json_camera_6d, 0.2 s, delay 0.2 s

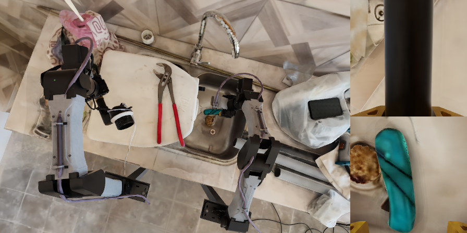R 242 -45 952, -31 9 95, 14 -98 14, 50. L -287 -95 665, -20 -6 98, 90 -41 16, 27. Camera 858, 0 -13 -99
{"right": {"position": [0.242, -0.045, 0.952], "rotation": [-0.942, -0.178, -0.285, 0.141, -0.980, 0.143], "gripper": 0.050}, "left": {"position": [-0.287, -0.095, 0.665], "rotation": [-0.395, -0.909, -0.135, 0.897, -0.414, 0.156], "gripper": 0.027}}

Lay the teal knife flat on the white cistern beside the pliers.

{"right": {"position": [0.234, -0.038, 0.971], "rotation": [-0.950, -0.098, -0.297, 0.057, -0.988, 0.141], "gripper": 0.051}, "left": {"position": [-0.287, -0.095, 0.665], "rotation": [-0.395, -0.909, -0.134, 0.897, -0.413, 0.156], "gripper": 0.000}}
